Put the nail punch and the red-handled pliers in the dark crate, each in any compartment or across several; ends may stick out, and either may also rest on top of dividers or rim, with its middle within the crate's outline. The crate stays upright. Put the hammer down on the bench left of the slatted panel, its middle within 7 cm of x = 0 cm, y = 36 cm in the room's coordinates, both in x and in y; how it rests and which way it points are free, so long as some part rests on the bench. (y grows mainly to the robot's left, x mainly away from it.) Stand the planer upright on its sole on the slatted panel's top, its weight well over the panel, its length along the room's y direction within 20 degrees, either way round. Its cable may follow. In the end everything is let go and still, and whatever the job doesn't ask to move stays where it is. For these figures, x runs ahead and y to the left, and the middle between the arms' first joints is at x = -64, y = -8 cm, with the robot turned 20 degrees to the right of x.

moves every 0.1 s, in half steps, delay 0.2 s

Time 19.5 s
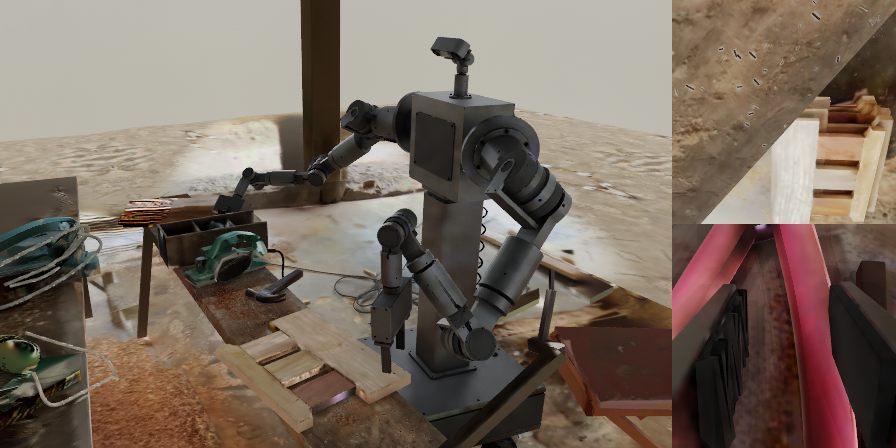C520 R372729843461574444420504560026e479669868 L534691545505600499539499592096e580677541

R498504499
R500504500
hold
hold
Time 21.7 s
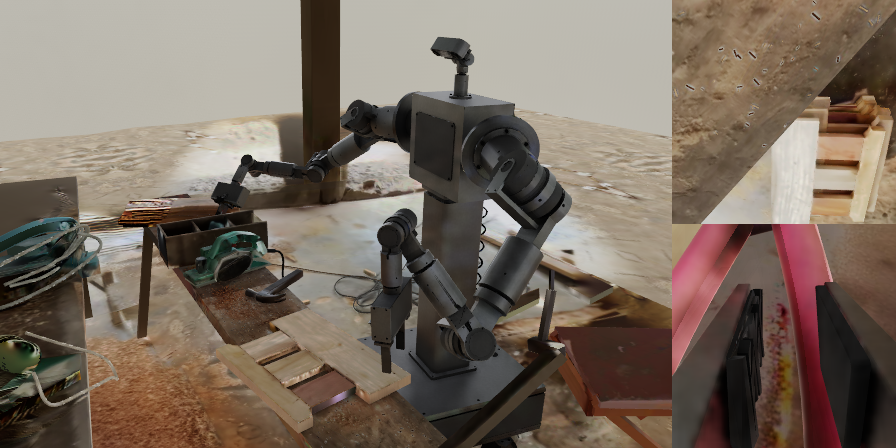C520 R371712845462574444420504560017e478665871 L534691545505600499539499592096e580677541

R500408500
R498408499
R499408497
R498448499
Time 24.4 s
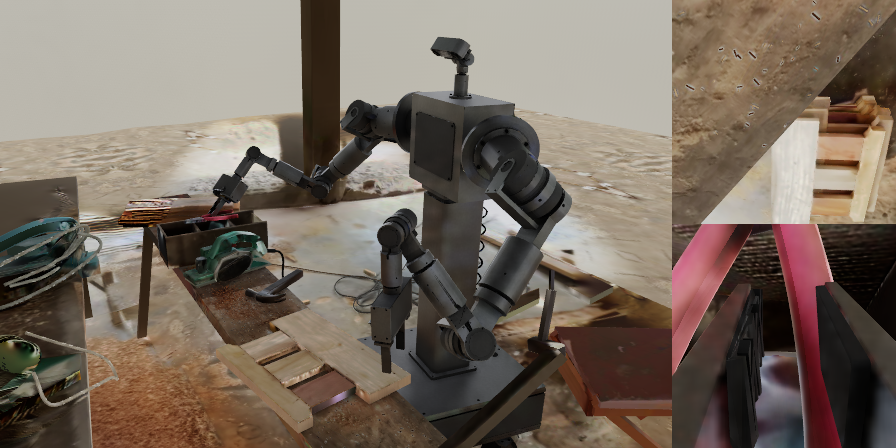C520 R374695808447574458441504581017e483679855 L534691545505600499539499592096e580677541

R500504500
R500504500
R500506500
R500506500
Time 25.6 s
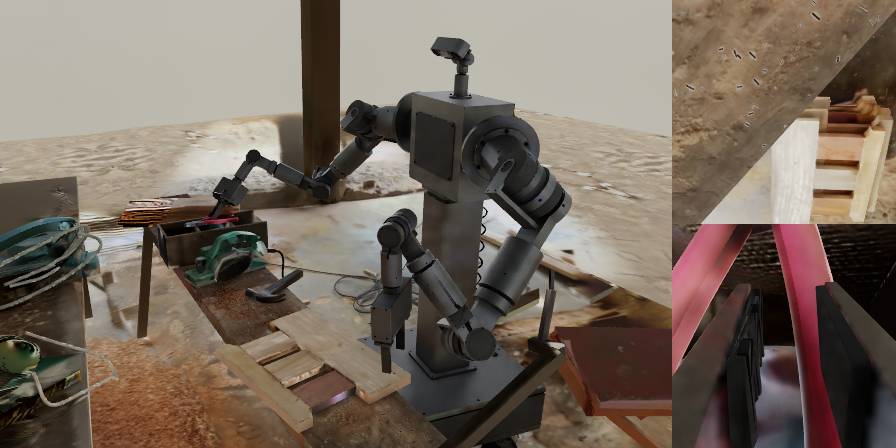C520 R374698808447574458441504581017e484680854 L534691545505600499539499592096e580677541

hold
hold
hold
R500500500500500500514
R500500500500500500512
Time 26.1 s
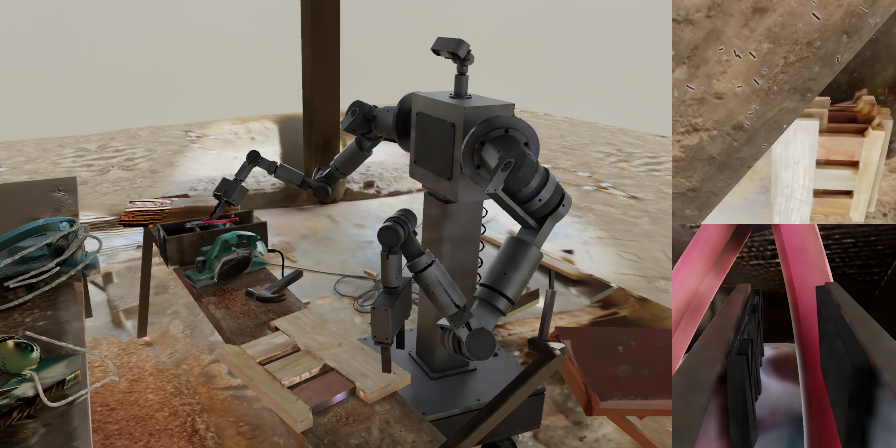C520 R374699808447574458441504581017e485680855 L534691545505600499539499592096e580677541

hold
hold
hold
hold
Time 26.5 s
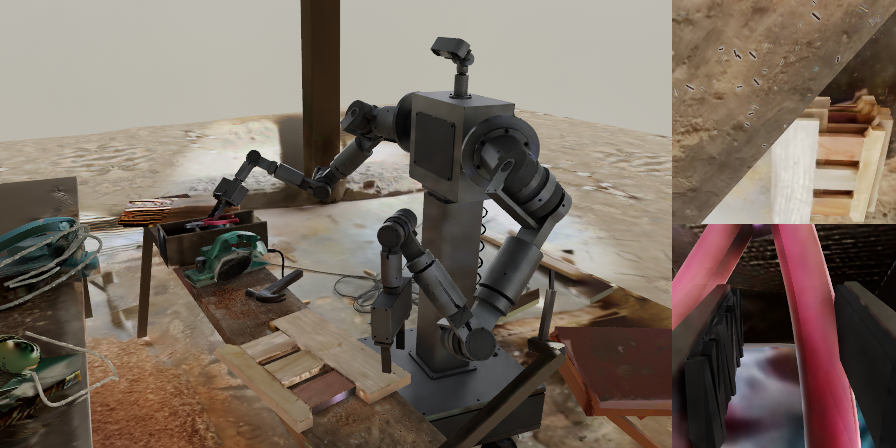C520 R374699808447574458441504581029e484680855 L534691545505600499539499592096e580677541

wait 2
R500490500
R500478500
R498458499
R498444499
R497422501
R497404501
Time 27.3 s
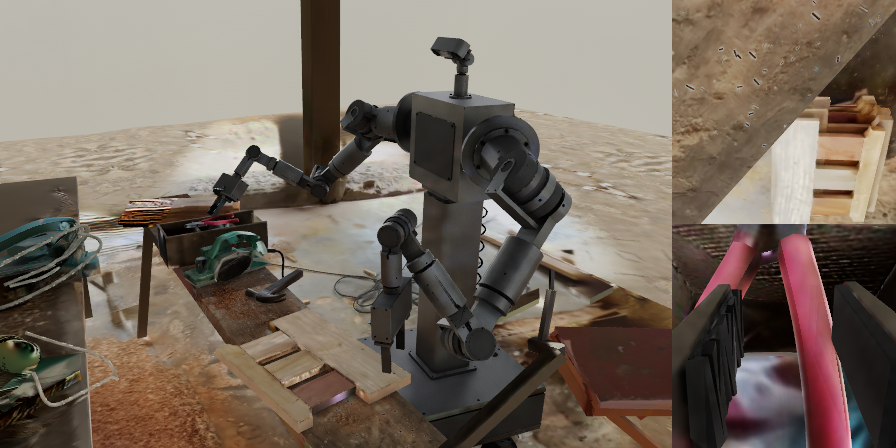C520 R374692808447574458441504580029e481678855 L534691545505600499539499592096e580677541

R496398500
R497398501
R497442501
R496484500
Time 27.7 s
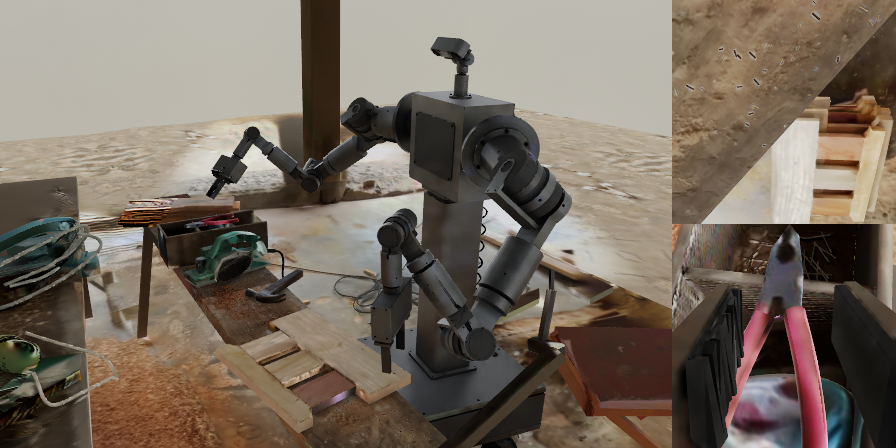C520 R374672808448574458441504580029e473671854 L534691545505600499539499592096e580677541

hold
hold
R500460500
R500420500
R496446500
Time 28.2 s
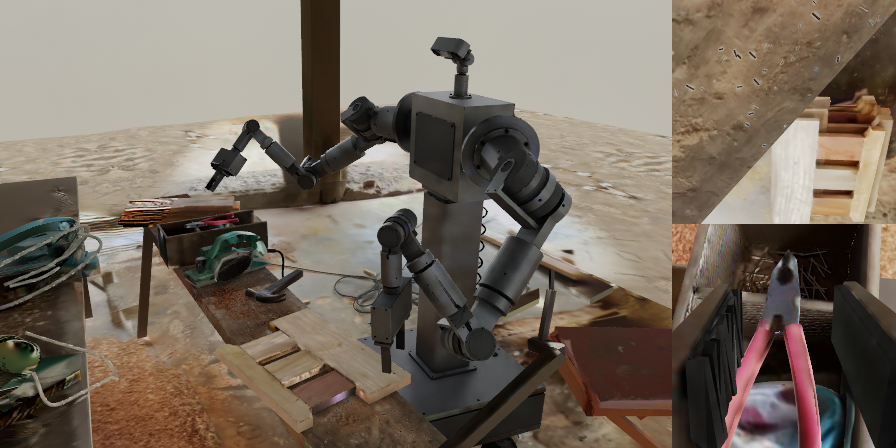C520 R374666808447574458441504580029e469668854 L534691545505600499539499592096e580677541

R497484501
hold
hold
hold
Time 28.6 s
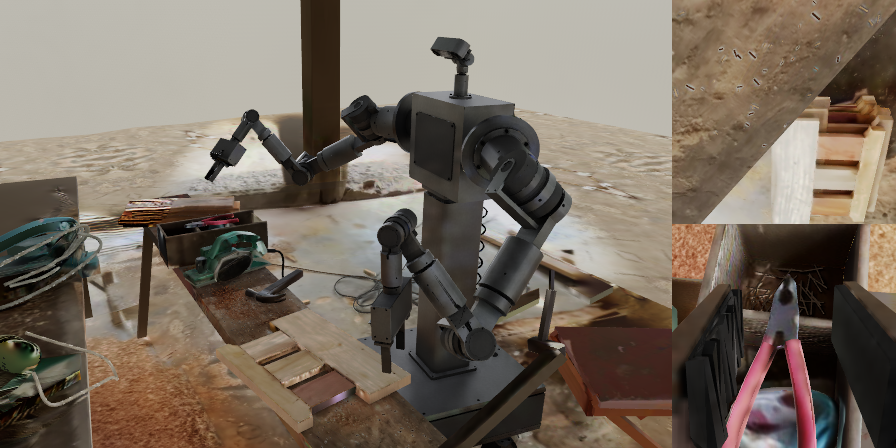C520 R374657808447574458441504581029e464664852 L534691545505600499539499592096e580677541

R494506504e500500500
R481528516503498497500e499498504
R469556533510496491500e496494505
R460582549515496488500e495492509
R458604561518494487500e498492512
R464624574519492484500e496490511
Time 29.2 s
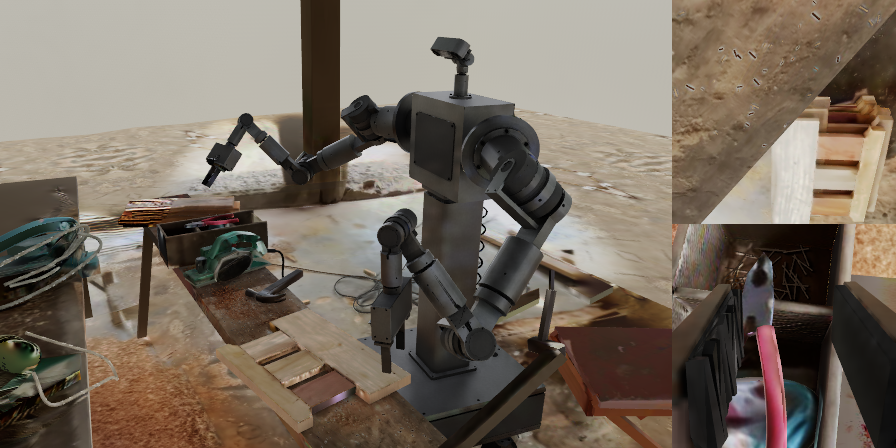C520 R369667814451578461440502580029e463663853 L534691545505600499539499592096e580677541

R476636583520492482500e496490511
R493640587518490479500e497490514
R508636588518488479500e495488513
R521626582518490481500e496490511
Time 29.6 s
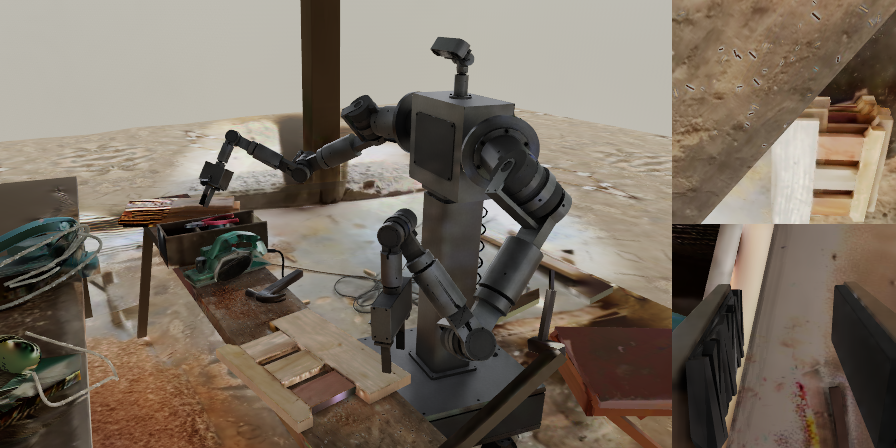C520 R362691828462587469435499576029e463661855 L534691545505600499539499592096e580677541

R528606568513492481500e497492509
R526576550509492486500e495492507
R514542531505494493500e499496504
R507514511e497498501
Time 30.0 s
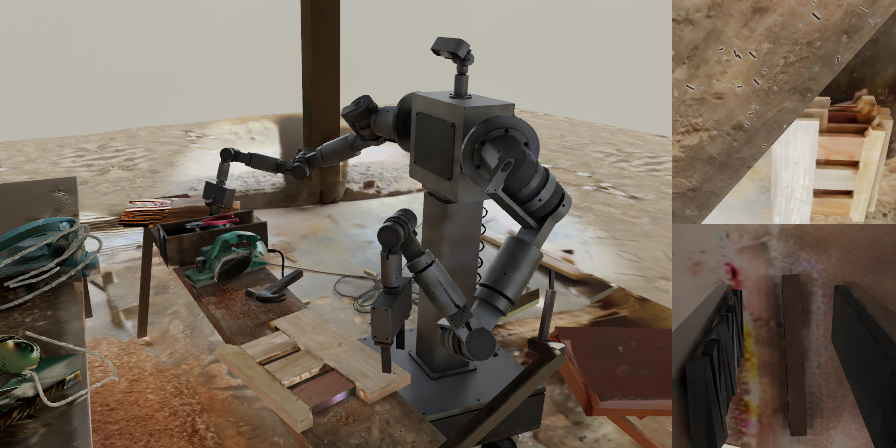C520 R366720847479595479429499570029e462659858 L534691545505600499539499592096e580677541

hold
hold
hold
hold
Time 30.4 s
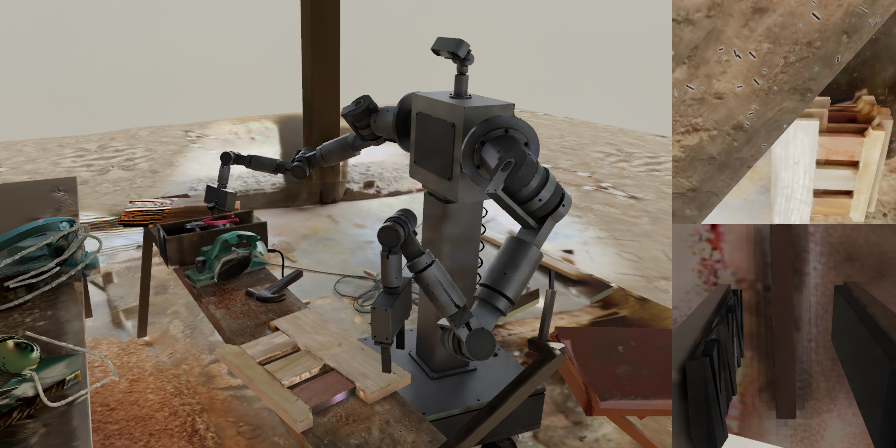C520 R368723850481596480427500569029e462659859 L534691545505600499539499592096e580677541

R500508500502502501495
R500512500502502501495
R500512500
R498512499
R500510500
R500508500500502500500
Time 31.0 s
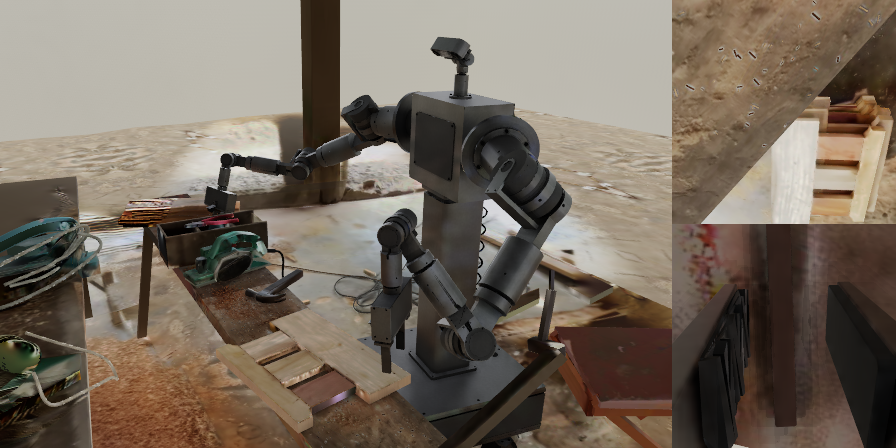C520 R368726850481596481428499570025e462659858 L534691545505600499539499592096e580677541

R501508498
R501508498
R500506500
R500506500
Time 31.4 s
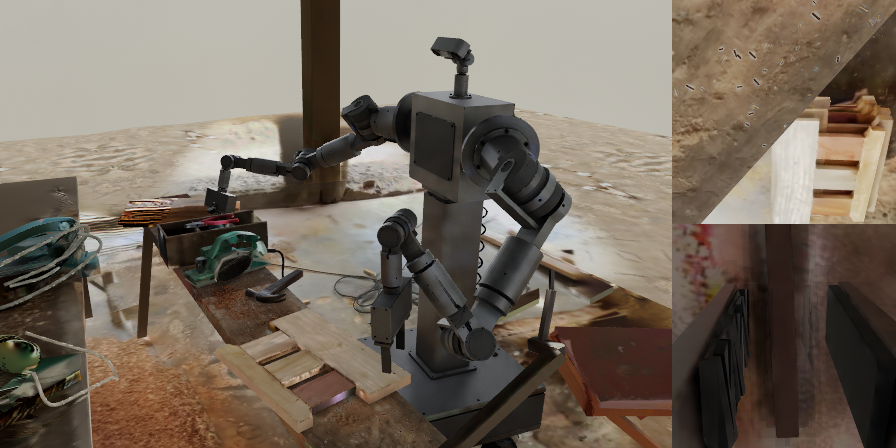C520 R367728850481596481429499570025e463660858 L534691545505600499539499592096e580677541

R500506500
R500506500
R500504500
R500504500
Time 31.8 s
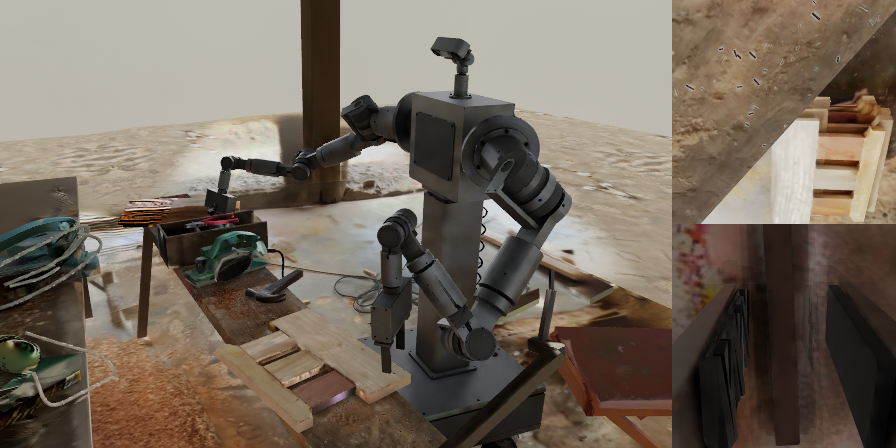C520 R367729850480596481429499570025e463660858 L534691545505600499539499592096e580677541

R500504500
R501504498
R501506498
R500506500
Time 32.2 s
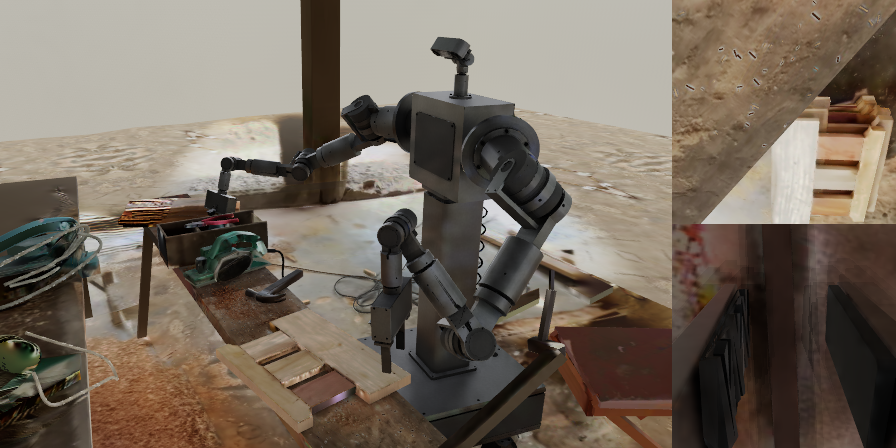C520 R367730850480596481429499570025e463660858 L534691545505600499539499592096e580677541

R500504500
R500504500
R500504500
hold
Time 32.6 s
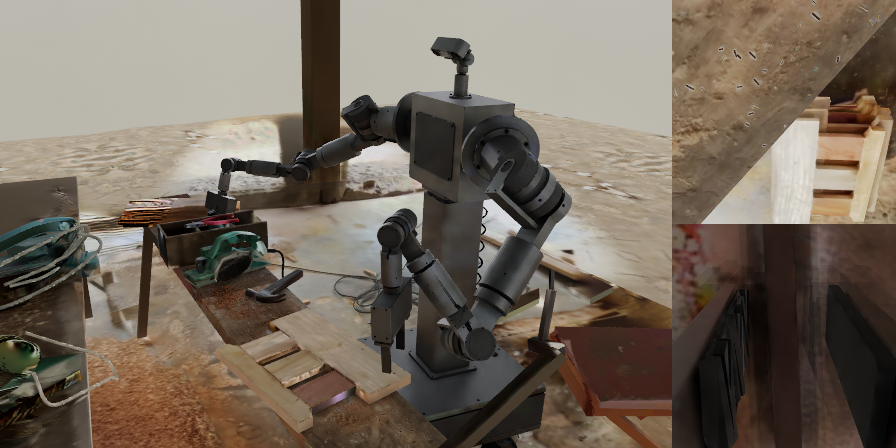C520 R367731850481596481429499570025e463660857 L534691545505600499539499592096e580677541

hold
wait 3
R500502500500500500475
R500502500500500500475
R500500500501500498493
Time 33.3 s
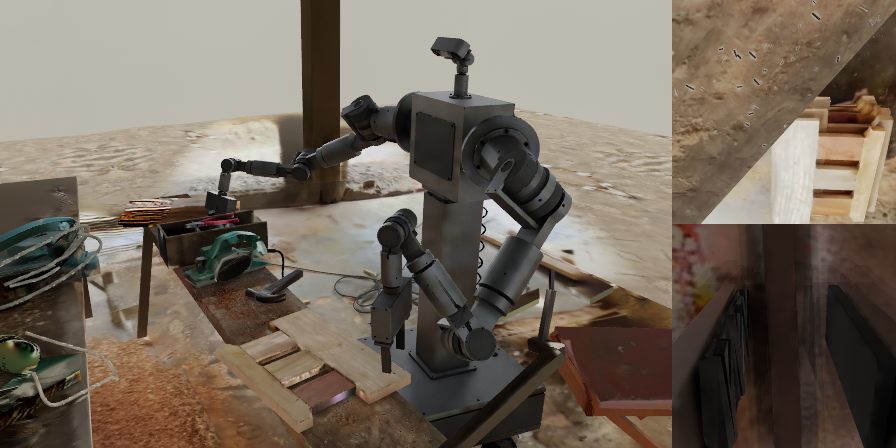C520 R367731850480596481429499570016e463660857 L534691545505600499539499592096e580677541

R500500500501500498493
R500500500500500500493
hold
hold
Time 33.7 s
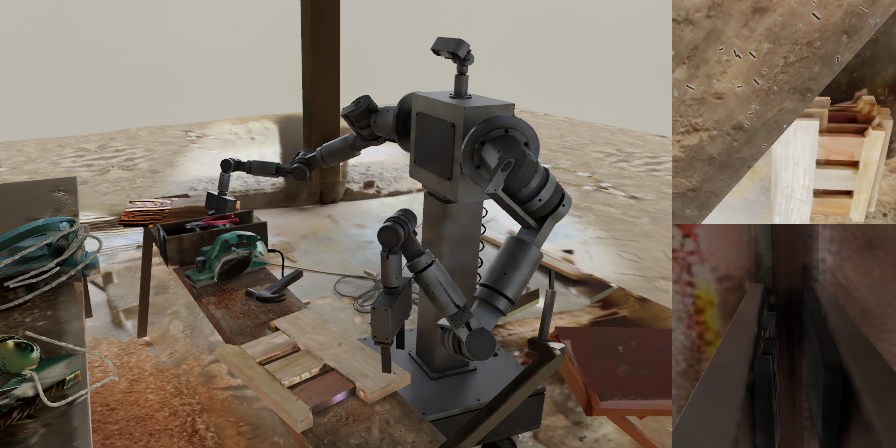C520 R367732850481596481429500570008e462660857 L534691545505600499539499592096e580677541

R497486501
R497474503
R496456505
R497440508
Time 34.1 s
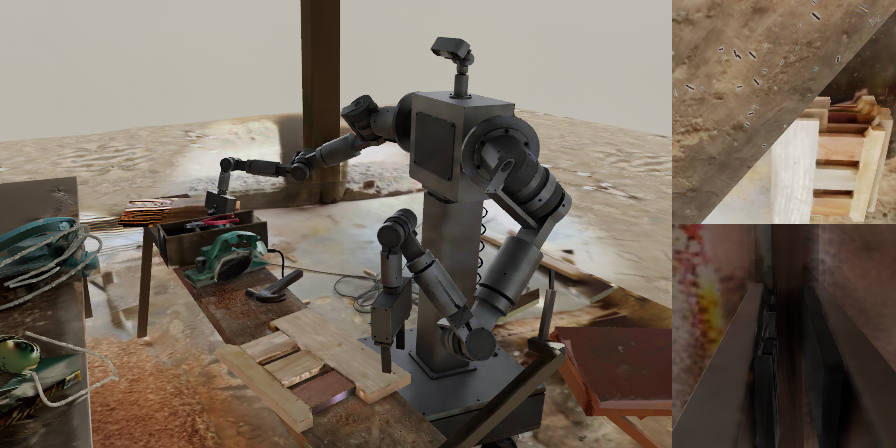C520 R367731850481596481429500570008e462660857 L534691545505600499539499592096e580677541

R496418505
R497400501
R498394499
R496396499
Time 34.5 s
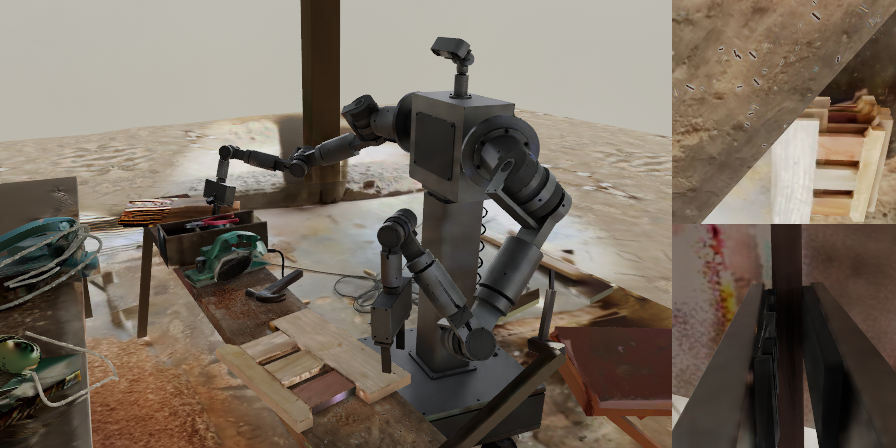C520 R367717851482597481429500570008e460657859 L534691545505600499539499592096e580677541

R496396499
R498394499
R498440499
R496484500
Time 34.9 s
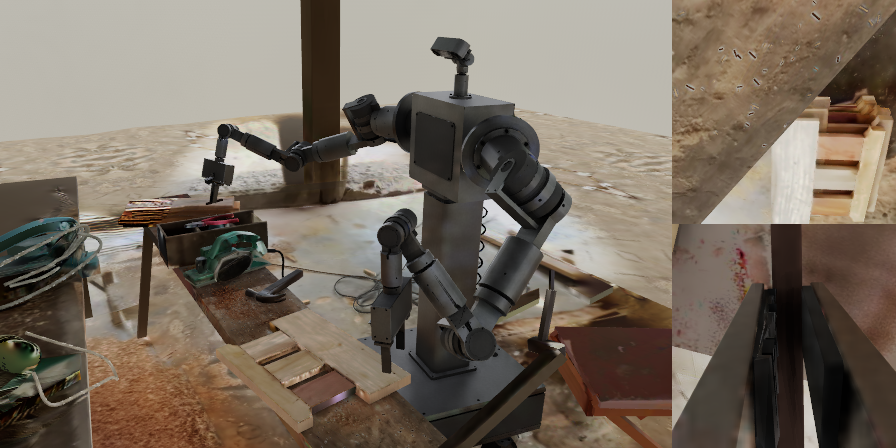C520 R367691851482597482429500570008e455650858 L534691545505600499539499592096e580677541

hold
hold
hold
R503500492e503504499
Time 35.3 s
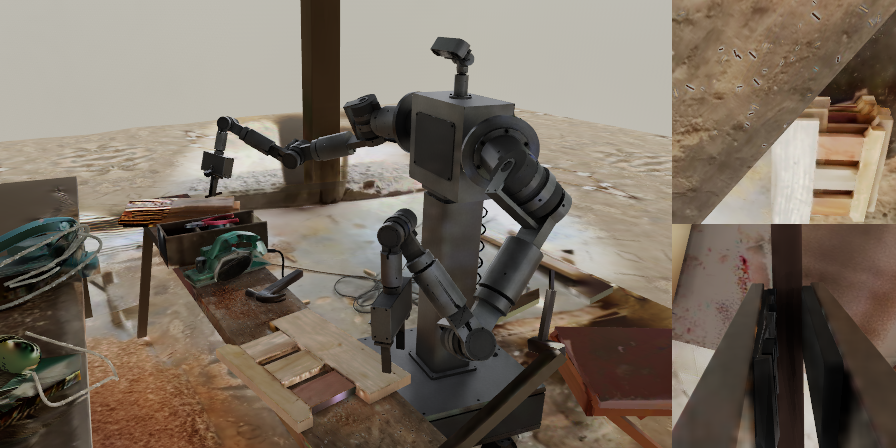C520 R367687851481596481429500570008e454647858 L534691545505600499539499592096e580677541

R509500476500502500493e507516492
R517500455501506503493e513530483
R529502438503508503493e519544477
R544508427502510501493e527554474
R556512423501514503493e536560473
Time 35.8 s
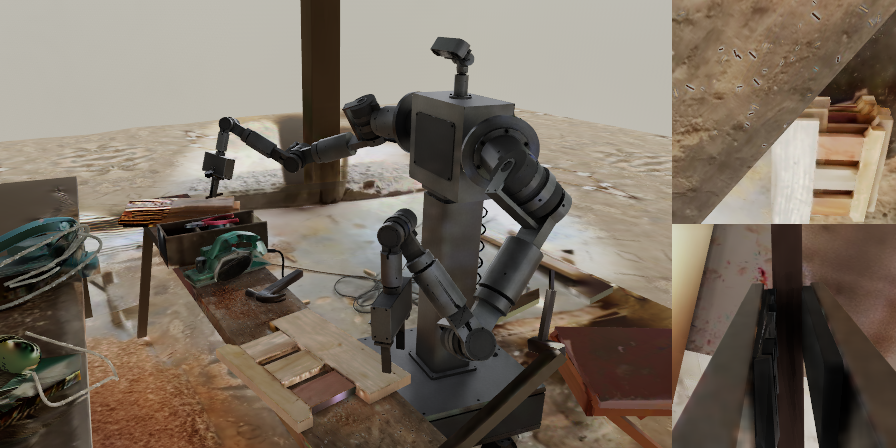C520 R370686844479596483431498572008e456652855 L534691545505600499539499592096e580677541

R571518428499516502493e546568474
R582522434497518501493e553568477
R585524444496520500493e556564480
R586524457496518500493e559558485
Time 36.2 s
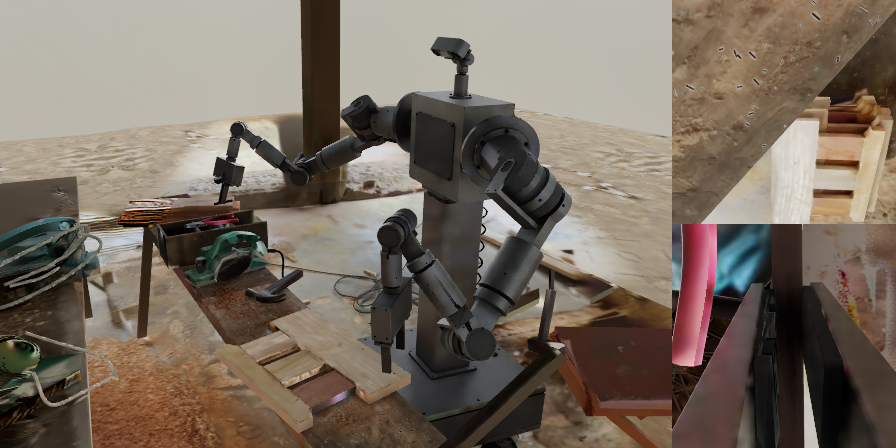C520 R383688827476596485440497580008e464665850 L534691545505600499539499592096e580677541

R577520471497516501493e555548490
R560514482497514501493e541534494
R535508492498508499493e525520496
R511504498e507506498
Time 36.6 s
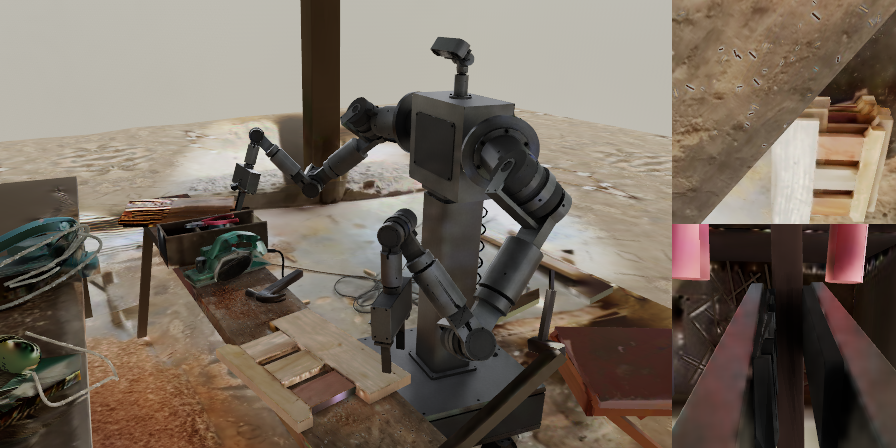C520 R399692820473595486451499587008e474676847 L534691545505600499539499592096e580677541

hold
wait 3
R497530497e519512501
R493598495e554536503
R503646499e583548507
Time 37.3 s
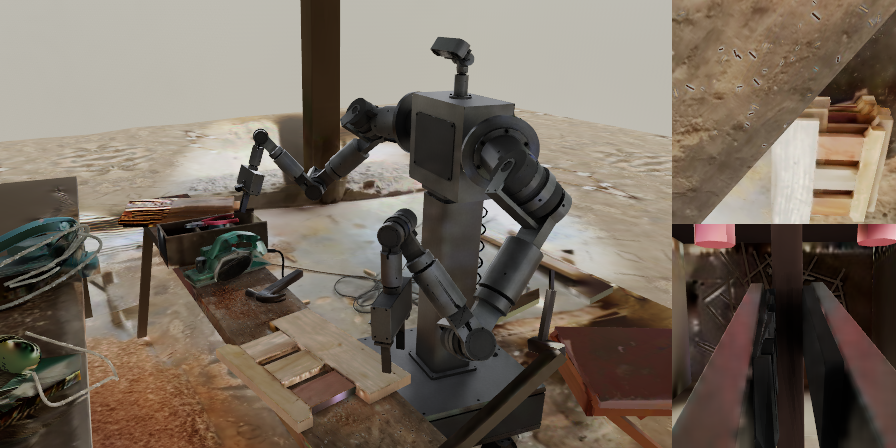C520 R404693819473595486454500589008e477678846 L534691545505600499539499592096e580677541

R513622505e570536507
R513554505e533516504
R504510500
hold
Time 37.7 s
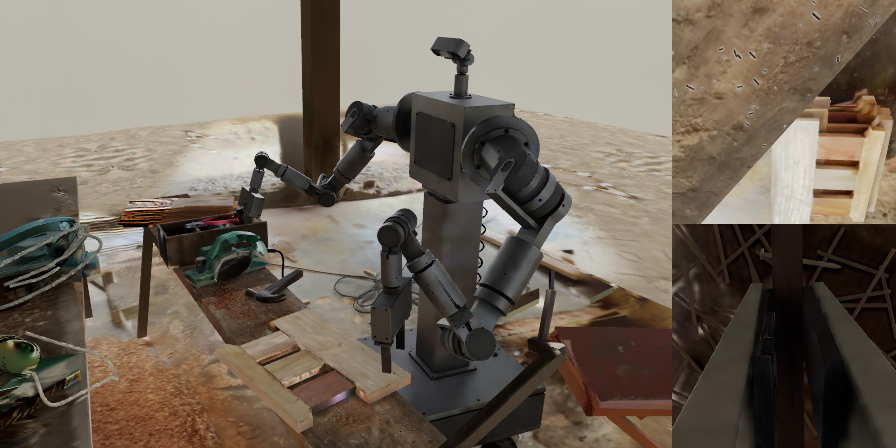C520 R403717818473595486454500589008e490686847 L534691545505600499539499592096e580677541

hold
hold
R500500500500500500540
R500500500500500500540
R500500500500500500523
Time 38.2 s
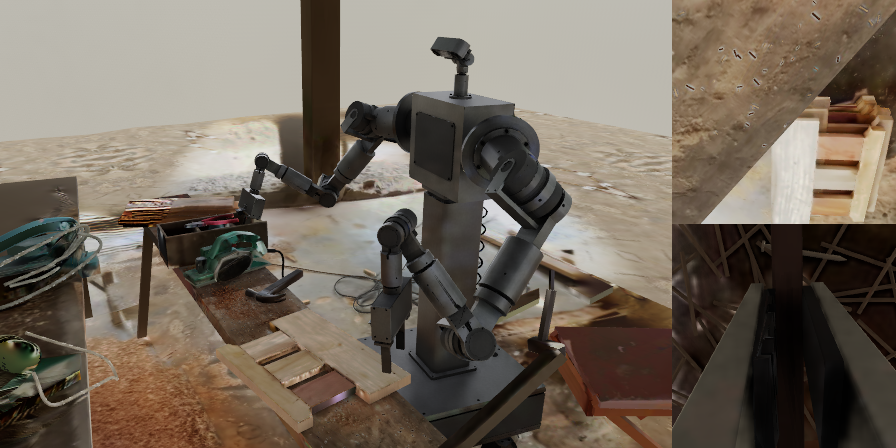C520 R404718818473595486454500589018e491686847 L534691545505600499539499592096e580677541

hold
hold
hold
hold
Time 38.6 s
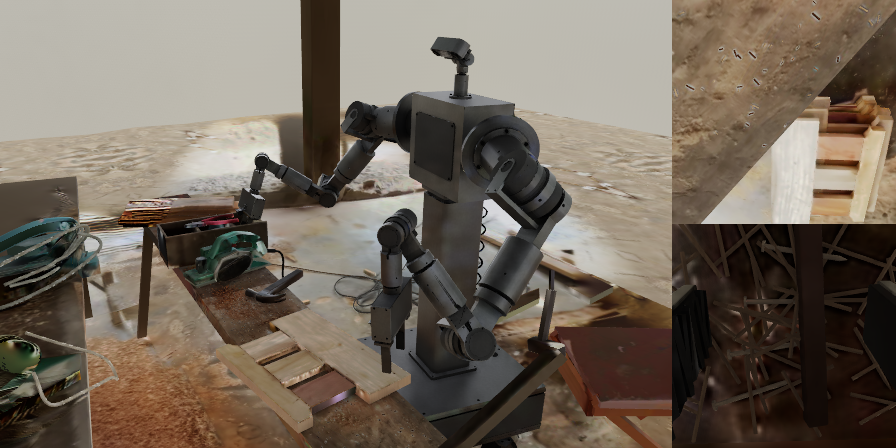C520 R404718818473595486454500589050e491686847 L534691545505600499539499592096e580677541

hold
hold
R500480500
R500460500
R497430501
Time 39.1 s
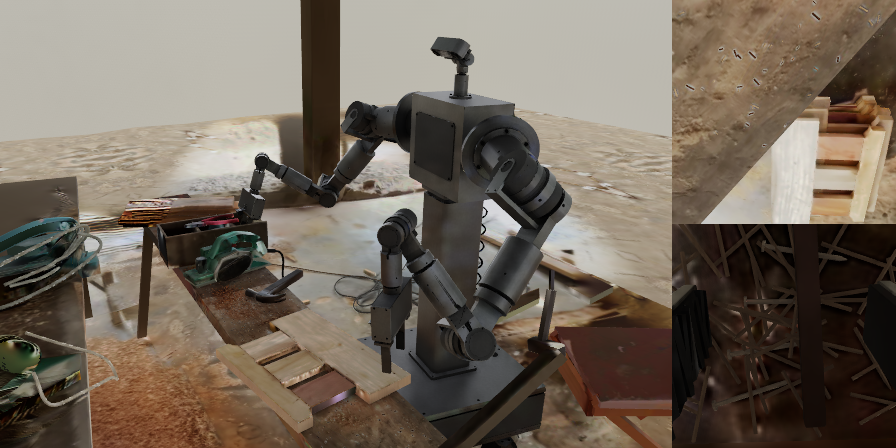C520 R404717818473595486454500589050e490686847 L534691545505600499539499592096e580677541

R497406501
R496400500
R496400500
R497400501
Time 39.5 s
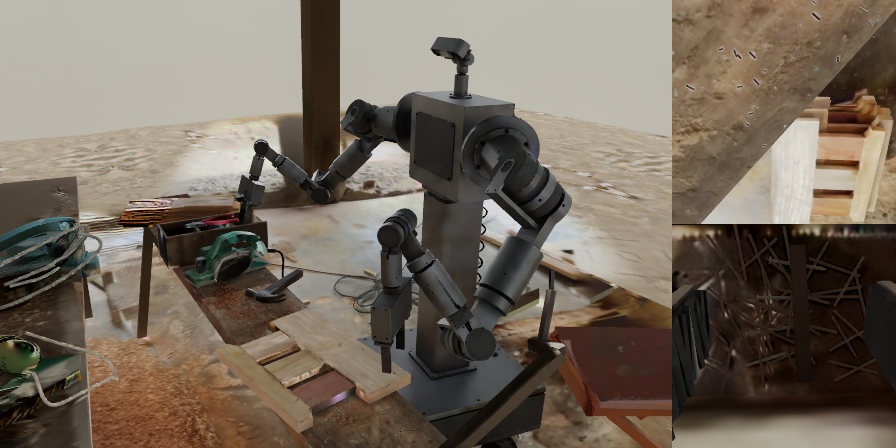C520 R404701818474596486454500589050e482681847 L534691545505600499539499592096e580677541

R498400499
R494398498
R496398500
R496442500
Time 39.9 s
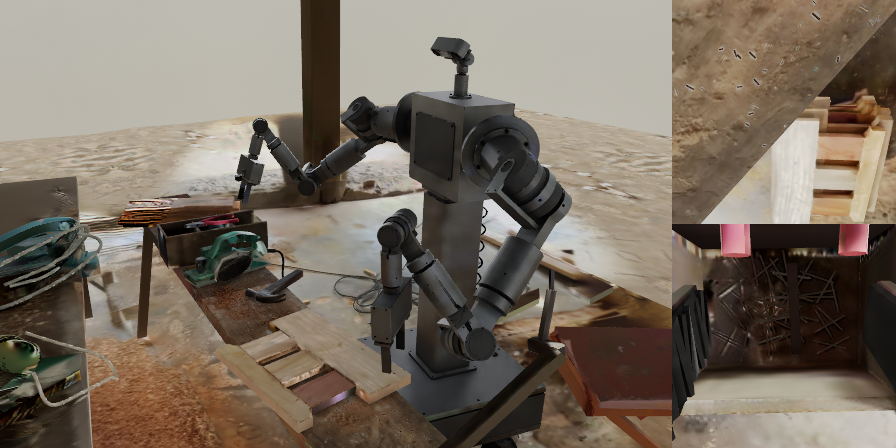C520 R404680818474596486454500589050e469672845 L534691545505600499539499592096e580677541

R494486500
hold
hold
hold
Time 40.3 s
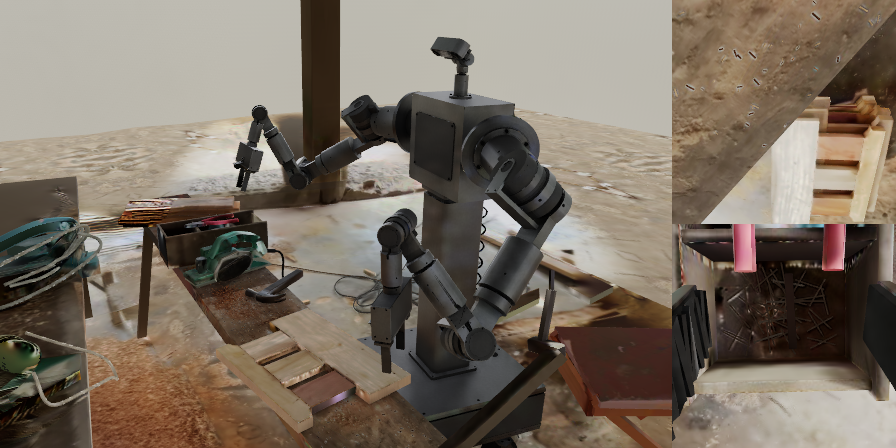C520 R404669818473595486454500589050e462666842 L534691545505600499539499592096e580677541

R501510479500496500500e504508489
R509534418501488503500e512526455
R525560345502478505500e526546414
R550572284500468506500e541558383
R586570240495460507500e560560362
R622556221490458509500e577556356
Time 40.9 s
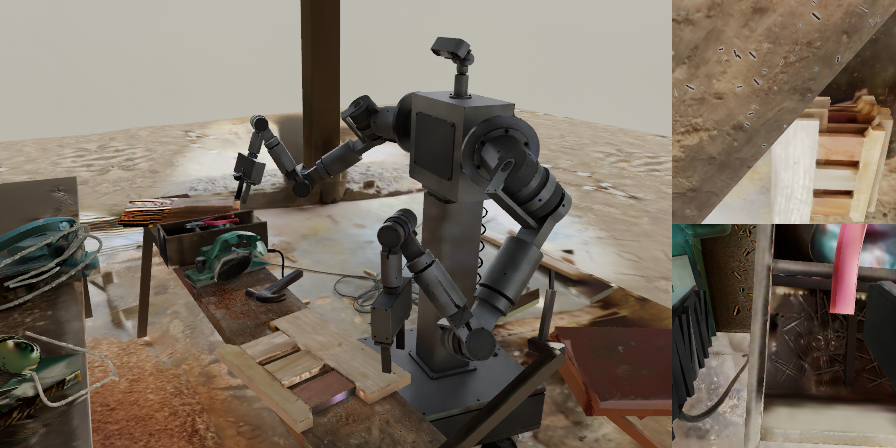C520 R406676801472595485446498584050e465671833 L534691545505600499539499592096e580677541

R648532233484458509500e589546364
R656508270482462508500e587532385
R637494325483470506500e573520412
R589492398490482505500e547510449
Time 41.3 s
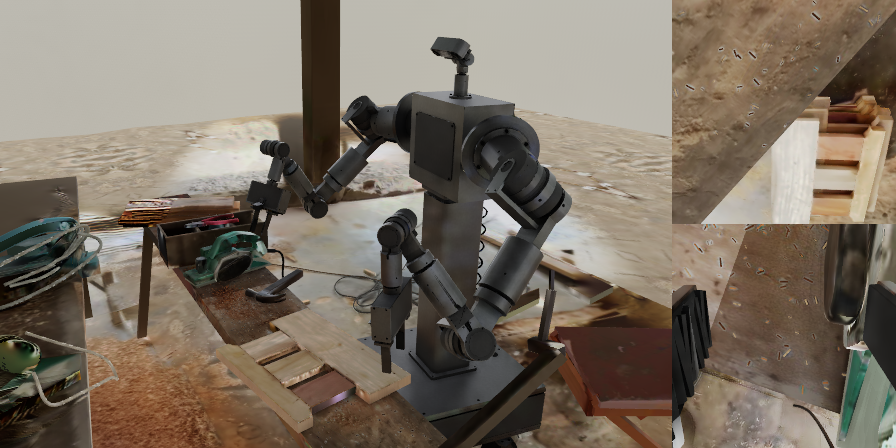C520 R434688737472590467421498561050e482683802 L534691545505600499539499592096e580677541

R532496465496494500500e518502481
R507498494
hold
hold
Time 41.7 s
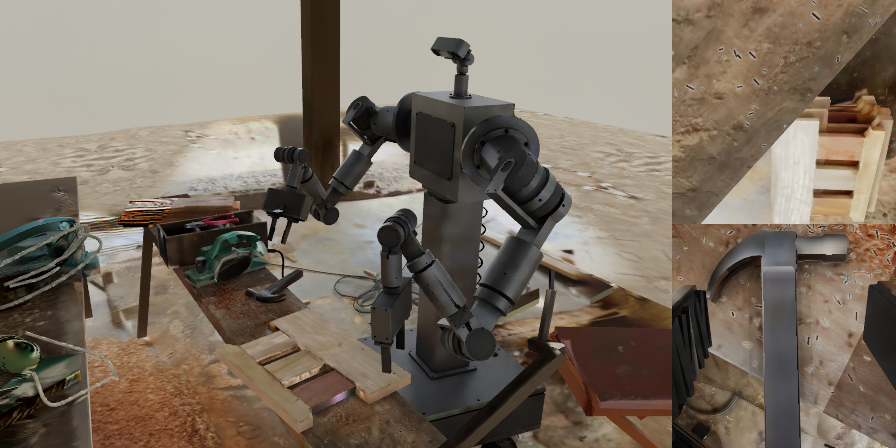C520 R449687718474587458415500552050e491686792 L534691545505600499539499592096e580677541

hold
R500516500e508506507
R499556502e529524532
R504600508e551540559
R513628518e564546579
R521634525e569540583
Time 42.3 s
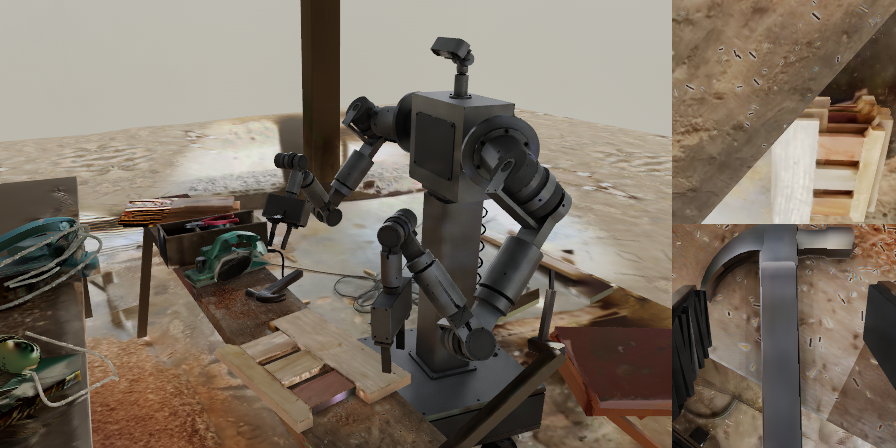C520 R448695718474586457415500552050e496689796 L534691545505600499539499592096e580677541

R524616528e561530572
R518572521e538516546
R508528512e513506516
R501504503
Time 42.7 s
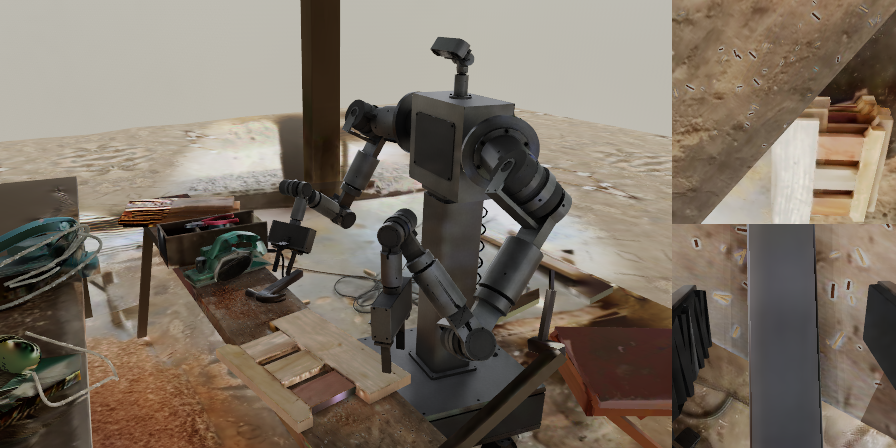C520 R452719722474586457415500552050e508697811 L534691545505600499539499592096e580677541

hold
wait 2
R501504498
R499508497
R497512497
